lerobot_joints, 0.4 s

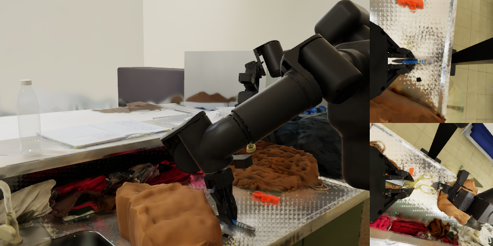R joints -107 -37 103 -104 -40 30 65, 419 -26 240, -17 33 -93, 89 45 0, 21. L joints -46 48 -64 -93 -20 -43 -84, 307 170 18, -26 -14 -96, -16 98 -10, 16. Camera -363 936 520, 75 -64 -19, -65 -76 1
{"right_j1.pos": -106.6, "right_j2.pos": -37.1, "right_j3.pos": 103.0, "right_j4.pos": -104.0, "right_j5.pos": -39.7, "right_j6.pos": 30.5, "right_j7.pos": 65.2, "right_grip.pos": 20, "left_j1.pos": -45.6, "left_j2.pos": 48.2, "left_j3.pos": -63.8, "left_j4.pos": -93.0, "left_j5.pos": -20.2, "left_j6.pos": -43.2, "left_j7.pos": -84.1, "left_grip.pos": 16}

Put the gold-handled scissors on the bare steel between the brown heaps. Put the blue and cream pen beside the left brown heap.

{"right_j1.pos": -102.7, "right_j2.pos": -32.0, "right_j3.pos": 103.3, "right_j4.pos": -100.2, "right_j5.pos": -29.6, "right_j6.pos": 16.6, "right_j7.pos": 71.9, "right_grip.pos": 0, "left_j1.pos": -45.6, "left_j2.pos": 48.2, "left_j3.pos": -63.8, "left_j4.pos": -93.0, "left_j5.pos": -20.2, "left_j6.pos": -43.2, "left_j7.pos": -84.1, "left_grip.pos": 0}
